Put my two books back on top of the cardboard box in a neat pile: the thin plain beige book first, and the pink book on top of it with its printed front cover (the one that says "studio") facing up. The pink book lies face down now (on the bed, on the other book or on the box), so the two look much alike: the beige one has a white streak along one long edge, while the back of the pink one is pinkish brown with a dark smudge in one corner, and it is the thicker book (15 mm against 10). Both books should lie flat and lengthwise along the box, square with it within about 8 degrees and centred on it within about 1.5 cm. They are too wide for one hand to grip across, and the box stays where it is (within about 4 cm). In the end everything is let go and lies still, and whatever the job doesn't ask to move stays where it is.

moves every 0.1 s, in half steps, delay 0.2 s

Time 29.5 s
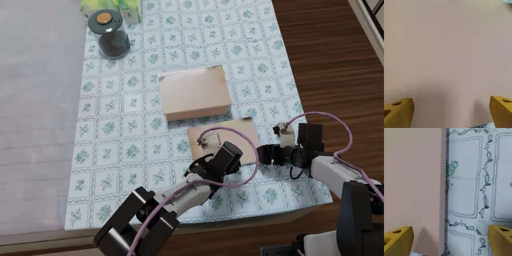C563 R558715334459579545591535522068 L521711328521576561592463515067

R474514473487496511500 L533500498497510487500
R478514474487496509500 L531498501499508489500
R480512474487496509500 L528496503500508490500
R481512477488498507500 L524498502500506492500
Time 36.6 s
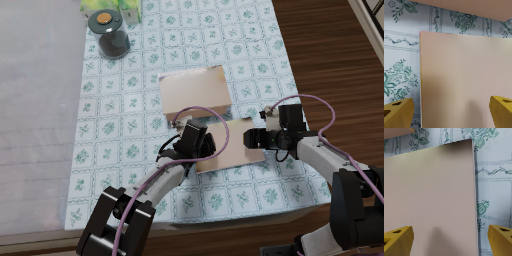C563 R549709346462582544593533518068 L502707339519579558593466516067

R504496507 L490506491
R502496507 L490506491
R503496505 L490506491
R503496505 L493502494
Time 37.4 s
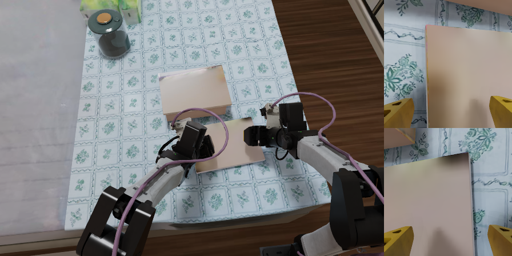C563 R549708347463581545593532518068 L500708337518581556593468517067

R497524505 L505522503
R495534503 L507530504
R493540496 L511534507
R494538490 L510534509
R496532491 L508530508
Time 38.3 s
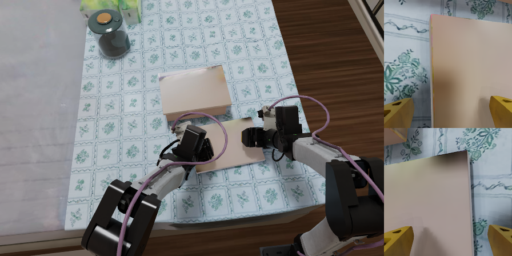C563 R548714348463580547593532518068 L500714337517581556593469517067

R483522477494498501500 L525518500499500496500
R481524475491498502500 L529518499497502495500
R480524472491498502500 L534514502498502493500
R479524468489496503500 L538510503498504491500
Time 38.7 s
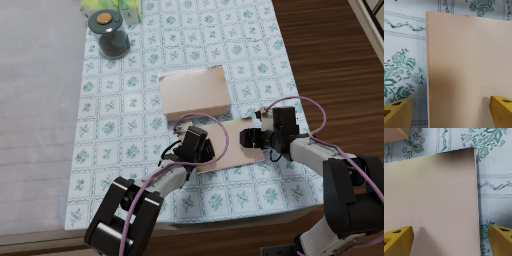C563 R546715348462580547593532519068 L501715337517581557594469516067

R473518467488492507500 L550500506499506487500
R468514463487490511500 L554490507502508484500
R464514462487488511500 L551486509502508482500
R460510461488486514500 L555480511505510481500
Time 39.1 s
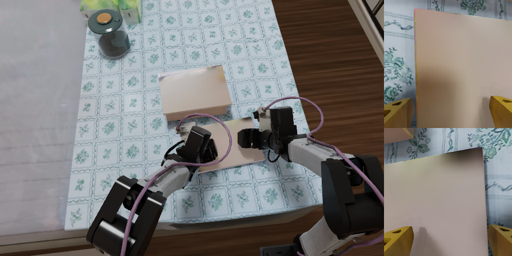C563 R545715348462580547593532519068 L504715338518580557593468515067

R456508460488484516500 L561474513507512479500
R452506459487484518500 L564470516508512477500
R448504458487482518500 L568466517508514475500
R447502458487482519500 L572462518509514473500
R447502458487482519500 L572462518509514473500
R443500455486480521500 L576458519511516472500
R441498455486478521500 L582454520512518470500
R439498456488478522500 L582452520512518470500
R439498454486478521500 L582452520512518470500
R441498455486478521500 L580452520512518470500
R441498457488478522500 L580454520512518470500
R441498457488478522500 L580454520512518470500
R441498457488478522500 L580452520512518470500
R441498457486478521500 L580452520512518470500
R441498457486478521500 L580454520512518470500
R441498457488478522500 L580454520512518470500
R434488459490478522500 L577442523516518469500
R429476464494478523500 L574432526518518467500
R419466468496478524500 L568422527520518468500
R411454470500478525500 L561412529522518468500
R399442467502478525500 L549402527522520468500
R397430468504480526500 L543392525524524469500
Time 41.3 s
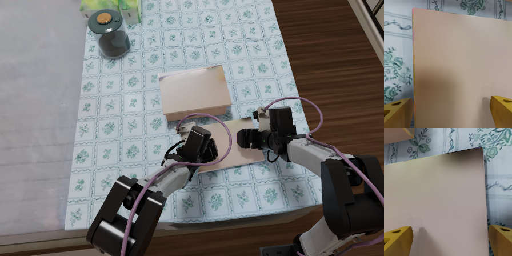C563 R543715348462580547593533519069 L502715338517581556593468517068

R392418469506482526500 L540388520527528467500
R392414471506484526500 L537390515525530467500
R405426477504482524500 L554408513522530468500
R410426480506484524500 L557414510520532470500
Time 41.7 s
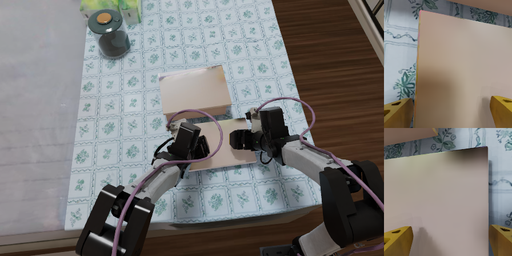C563 R537711345462580546592533519069 L495710338516580558593469518068

R414426483506484524500 L562420507518534469500
R409420484508484525500 L556420506518532469500
R416422490512482526500 L564424509518530469500
R419422492514482526500 L566430510518530469500
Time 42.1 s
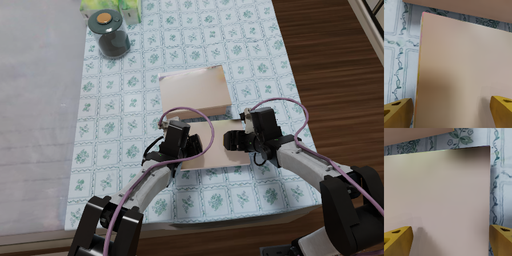C563 R532709343463581545593534516069 L490706337516580558594469516068

R423424493512484526500 L568434509518530469500
R421424493515482524500 L566434508516530469500
R421420495515482524500 L564432508517530471500
R424420498517482525500 L566432510517528471500
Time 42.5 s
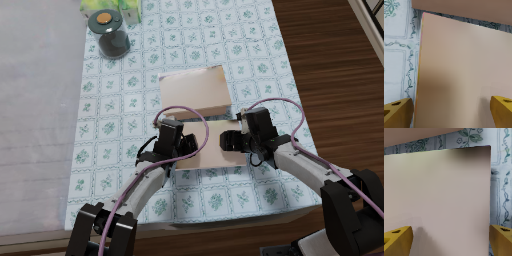C563 R529707341463582545593534515069 L487704337517580558594469515068

R424420500516482527500 L566434510517528471500
R426420500516484527500 L564436509515528471500
R428422501516482527500 L567440510515528471500
R431422504519482525500 L571442511517528471500
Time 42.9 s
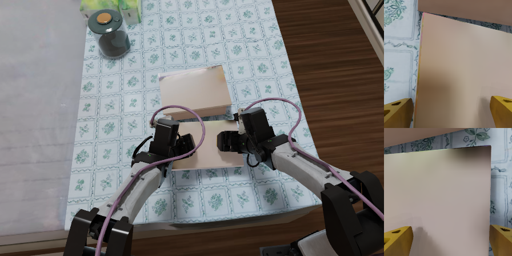C563 R527706341464582545593533514069 L485702336517580557594470514068

R435424505519482525500 L575442514517526471500
R436424507519482525500 L577442515517526471500
R436424507518482527500 L575442514518526469500
R436424507518482527500 L575442514518526469500
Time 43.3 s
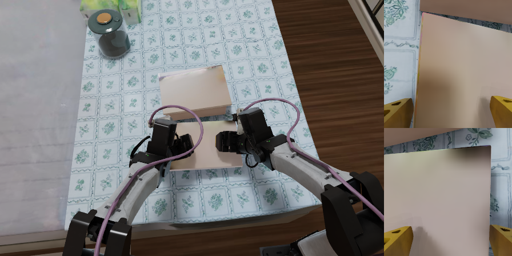C563 R526705340464582544593533514069 L484702336518580557594470513068

R435424507518482527500 L575442514518526469500
R435424507518480527500 L575442514517524471500
R435424507519480525500 L575442514517524471500
R437394503519480525500 L574412510517524471500
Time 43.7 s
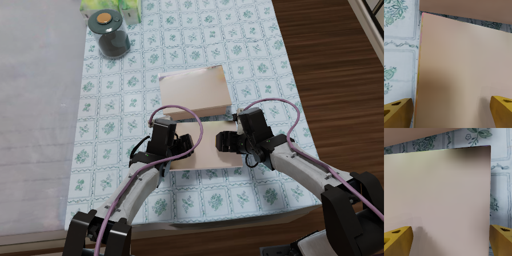C563 R526705340464582544593533513069 L485702336518580557594470513068

R438364501519480525500 L575382506517524471500
R438370501520480526500 L574384510517524471500
R438368509518480527500 L573372528520524470500
R436380511512478526500 L575372539519524472500
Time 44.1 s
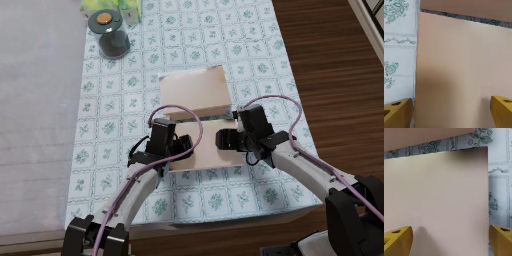C563 R526699341464582545593533513069 L484699334518581556594470513068

R429388530508476525500 L572378561517524471500
R424398547508476525500 L571384579519526472500
R421428561506474524500 L571414596517526471500
R421454561503474521500 L573440598513528472500
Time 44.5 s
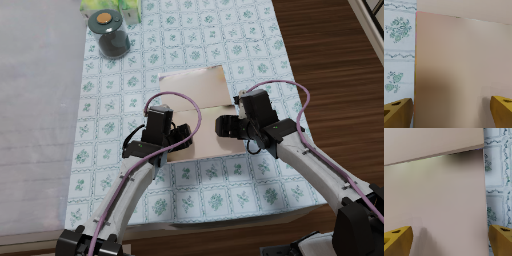C563 R525686347464579550593534514069 L483687339518580558594469514068

R426468533501472521500 L579452571511530472500
R423470537503472523500 L578454575513530472500
R419466544504470524500 L577452581517530473500
R419462538506470526500 L578448577519528472500
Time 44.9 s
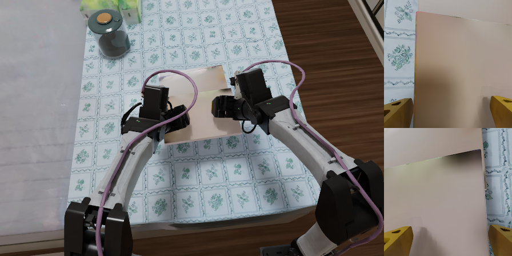C563 R523684359466579550594533513069 L482685351517581557594470515068

R415466543506470526500 L578454583519528472500
R415470545506470524500 L579456589519528474500
R414466539508470525500 L581452582521528472500
R413474534506470524500 L582462578521528472500
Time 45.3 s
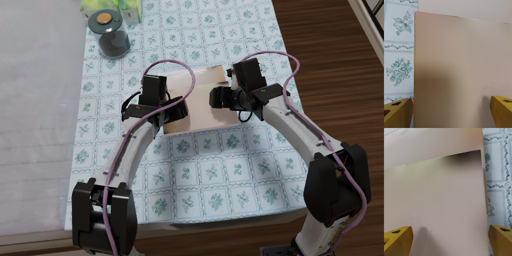C563 R521686370466580549594532513069 L480686362517581556594470515068

R413478526504470526500 L584466568519528474500
R416474523506470526500 L585460566519528472500
R418482509504472526500 L587468556519528474500
R419486494502470525500 L589474540517528473500
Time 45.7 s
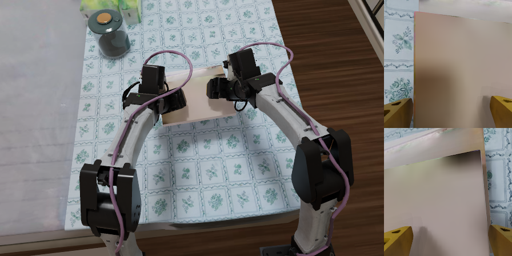C563 R520688378466580550594532513069 L479689369517581556594470515068

R417486494502470525500 L587476538517528473500
R418484492504472526500 L588474536517528473500
R420478489506472526500 L588468534519526472500
R421476487506472526500 L589466532519526472500
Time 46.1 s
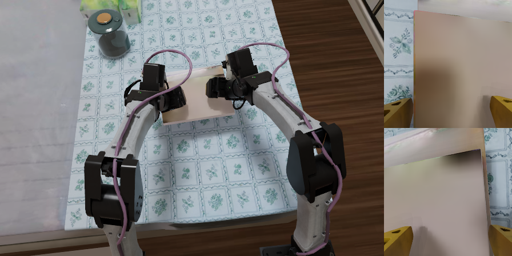C563 R520693380466581547594532513069 L479694371517583553594471515068

R421482485504472526500 L589472530519526472500
R422484483504472526500 L589474530519526472500
R422488483504472526500 L588478528517526471500
R422494481502472525500 L588484528517526471500
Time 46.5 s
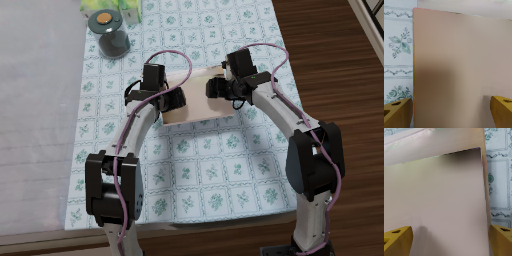C563 R520693381466581548594532513069 L479694372517583554594471515068

R423494479502472525500 L588482526517526473500
R423494479502472525500 L589482524515526473500
R423494477501472523500 L589482522515526473500
R423494477501472523500 L589482522515526473500
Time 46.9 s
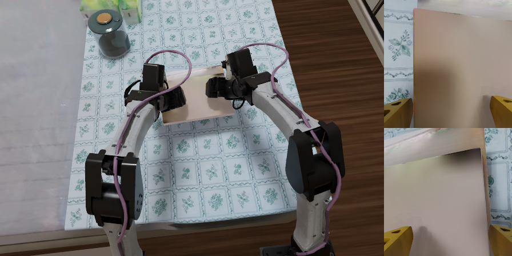C563 R520693381466580548594532513069 L478694372517582554594470515068

R423494477501472523500 L589484522515526473500
R423494477501472523500 L589482522515526473500
R423494477501472523500 L589482522515526473500
R423494477501472523500 L589482522515526473500
R437500480499476520500 L575490523512522476500
R452506484498482516500 L561496521511518480500
R466506487499486512500 L546498522510514484500
R481508493498490508500 L530500522507510487500
R497506497499492504500 L514498520506506491500
R512504501500496502500 L497496520508502494500
R527490500 L486482517507502496500
R535474498498498500500 L479468511507502498500
